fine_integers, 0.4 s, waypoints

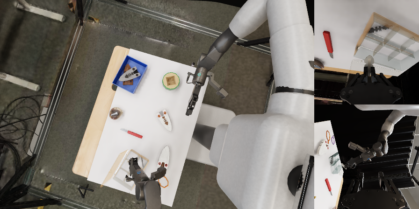R 196 -102 243, 10 99 11, 2 -12 99, 35. L 401 214 111, 42 -2 -91, -11 99 -7, 7. Camera 325 -62 927, 2 -6 -100, -97 -25 -1
19581,-10206,24275,1363,20498,23042,3534,40143,21427,11072,-1660,27018,-584,746

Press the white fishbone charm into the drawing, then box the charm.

19590,-10211,24274,1363,20482,23037,3630,41497,24885,11235,-3199,26517,-761,0
